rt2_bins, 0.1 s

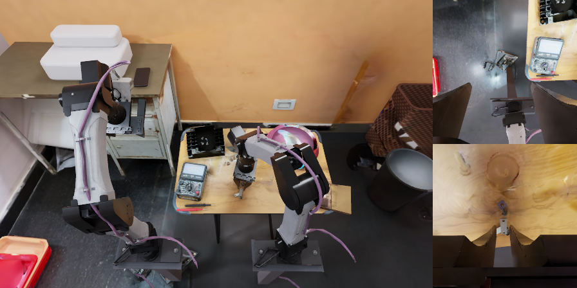R 235 -87 26, 1 1 -100, -26 -97 -1, 19. L 273 269 312, 48 -1 -88, -3 -100 -1, 87. Camera -178 -24 905, 57 4 -82, 2 -100 -3

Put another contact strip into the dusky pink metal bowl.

0 128 128 126 128 128 128 199 128 128 128 128 128 128 0
